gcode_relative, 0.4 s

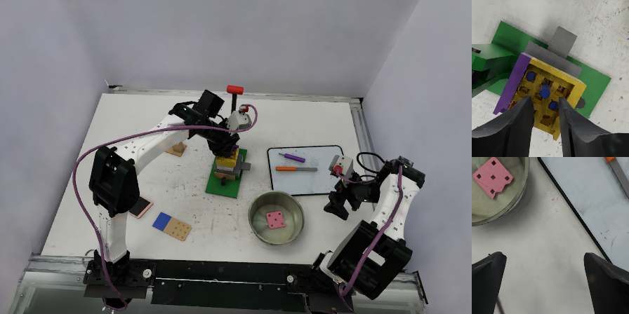R 213 -336 154, 37 63 -69, 86 -50 1, 76. L 379 -12 143, 17 -61 -78, -95 -31 3, 24. Camera -152 -48 935, 54 1 -84, 3 -100 1

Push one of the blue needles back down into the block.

T1 G91 G1 X0.0 Y0.0 Z0.0 A0.0 B0.0 C0.0 S76.8
T2 G91 G1 X3.7 Y8.3 Z-4.4 A0.1 B0.3 C0.2 S23.3
